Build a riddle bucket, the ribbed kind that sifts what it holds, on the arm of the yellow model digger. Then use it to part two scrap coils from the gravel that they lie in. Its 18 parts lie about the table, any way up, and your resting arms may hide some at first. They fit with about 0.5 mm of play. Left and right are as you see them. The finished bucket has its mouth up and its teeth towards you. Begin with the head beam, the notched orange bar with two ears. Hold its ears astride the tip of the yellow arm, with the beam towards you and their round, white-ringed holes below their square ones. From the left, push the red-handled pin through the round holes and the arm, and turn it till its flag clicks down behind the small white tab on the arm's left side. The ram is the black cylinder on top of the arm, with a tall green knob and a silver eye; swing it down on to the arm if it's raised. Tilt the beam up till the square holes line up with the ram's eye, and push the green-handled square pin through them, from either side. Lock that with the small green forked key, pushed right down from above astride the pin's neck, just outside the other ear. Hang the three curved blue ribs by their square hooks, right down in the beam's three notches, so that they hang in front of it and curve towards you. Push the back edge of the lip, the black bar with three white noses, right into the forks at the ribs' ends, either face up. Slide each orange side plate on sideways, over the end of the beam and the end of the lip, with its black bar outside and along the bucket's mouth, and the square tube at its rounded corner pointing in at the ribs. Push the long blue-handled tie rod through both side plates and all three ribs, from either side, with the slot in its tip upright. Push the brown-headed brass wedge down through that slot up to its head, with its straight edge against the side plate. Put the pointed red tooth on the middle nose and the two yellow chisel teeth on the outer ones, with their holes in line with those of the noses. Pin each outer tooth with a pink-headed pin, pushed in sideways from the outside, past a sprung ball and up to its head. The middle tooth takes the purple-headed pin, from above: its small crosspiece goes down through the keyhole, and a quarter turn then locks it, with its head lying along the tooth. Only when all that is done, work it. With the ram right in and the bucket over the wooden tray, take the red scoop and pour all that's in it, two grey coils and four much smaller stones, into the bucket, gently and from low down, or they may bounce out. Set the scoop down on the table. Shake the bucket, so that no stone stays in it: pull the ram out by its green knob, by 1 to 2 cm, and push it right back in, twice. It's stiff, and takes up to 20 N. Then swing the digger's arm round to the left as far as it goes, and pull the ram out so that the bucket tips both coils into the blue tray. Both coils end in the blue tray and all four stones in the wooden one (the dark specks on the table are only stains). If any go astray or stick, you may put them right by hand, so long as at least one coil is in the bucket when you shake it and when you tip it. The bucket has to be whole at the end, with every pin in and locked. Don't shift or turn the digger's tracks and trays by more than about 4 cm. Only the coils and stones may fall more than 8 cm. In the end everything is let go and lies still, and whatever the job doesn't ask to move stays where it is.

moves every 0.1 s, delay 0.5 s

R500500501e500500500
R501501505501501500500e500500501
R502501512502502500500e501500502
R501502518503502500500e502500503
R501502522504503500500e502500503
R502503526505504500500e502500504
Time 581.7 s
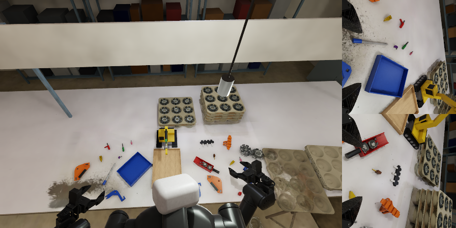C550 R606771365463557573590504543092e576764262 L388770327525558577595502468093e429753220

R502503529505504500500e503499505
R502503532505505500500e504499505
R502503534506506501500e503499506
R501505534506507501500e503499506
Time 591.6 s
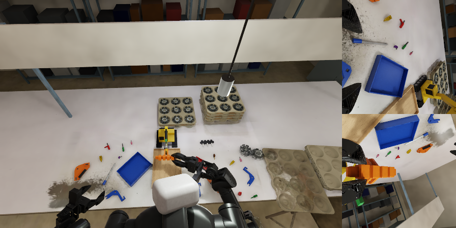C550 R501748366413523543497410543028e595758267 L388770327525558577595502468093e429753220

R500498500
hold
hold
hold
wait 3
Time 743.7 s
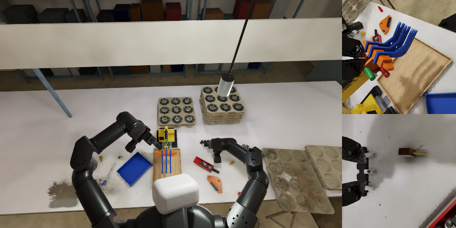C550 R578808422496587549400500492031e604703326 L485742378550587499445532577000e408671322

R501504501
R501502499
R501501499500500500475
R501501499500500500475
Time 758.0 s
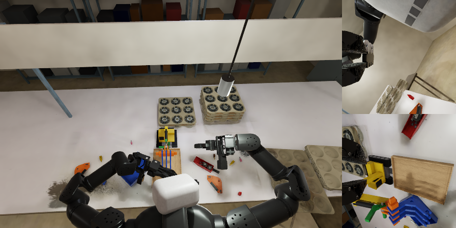C550 R541736378450578537413455477030e628692299 L509733327593514467521555581016e386720296

L461530510505492504490e490501466
L463529505505493505490e491498469
L468526501504495505490e492496474
L475520499503497505490e495496482
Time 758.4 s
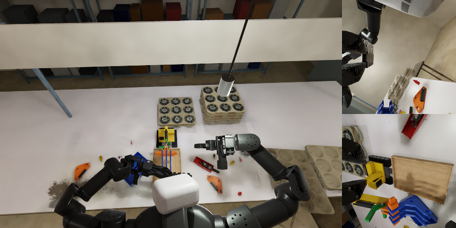C550 R541736378450578537413455477030e628692299 L500740335597513480512548587016e383724285

L484512499502499503490e497497490
L493504500e499498496
L498502501
hold
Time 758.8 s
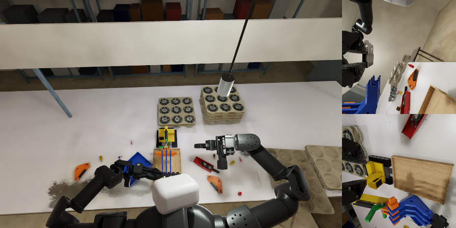C550 R541736378450578537413455477030e628692299 L485752338598520491500542591016e380725273

hold
hold
hold
L500501502
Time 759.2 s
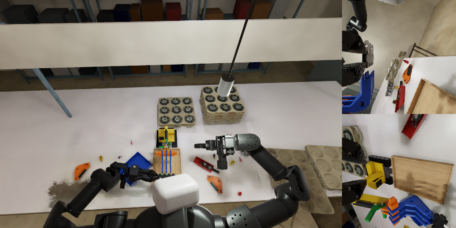C550 R541736378450578537413455477030e628692299 L480756337597523492498539592016e378724268

L500501504
L500502504
L500502504
L500502503
L500501504
L500501504
L500501504
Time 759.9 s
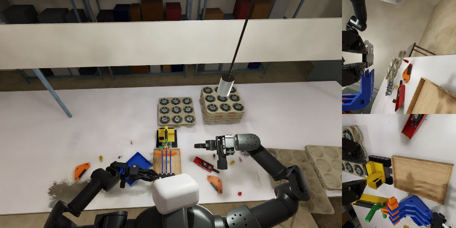C550 R541736378450578537413455477030e628692299 L480756338597523493498539592016e379725269

L500502503
L500502503
L500502503
L500501504
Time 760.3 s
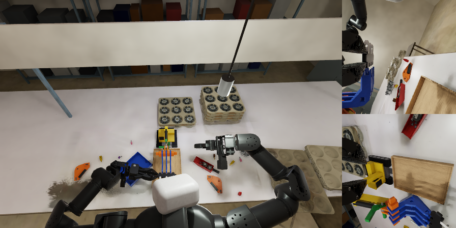C550 R541736378450578537413455477030e628692299 L479757340597523493498539592016e380726270

L500502504
L500502503
hold
hold
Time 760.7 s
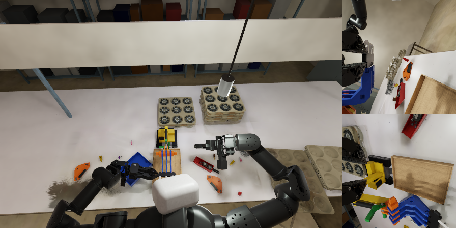C550 R541736378450578537413455477030e628692299 L479757341597523493498539592016e380727271

hold
hold
L500501502
L500501503
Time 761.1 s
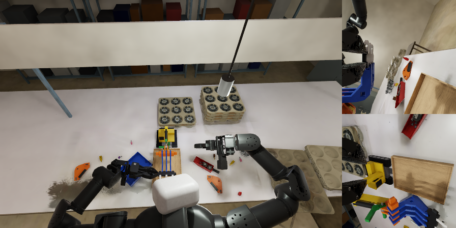C550 R541736378450578537413455477030e628692299 L479758342597523493498539592016e381728272

L500501504
L500502504
L500502504
L500501503
L499501503
L500502504
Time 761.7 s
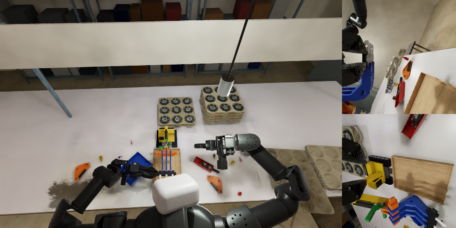C550 R541736378450578537413455477030e628692299 L479758343597523493498539592016e381729272

L500502504
L500501503
L500501504
L500502504
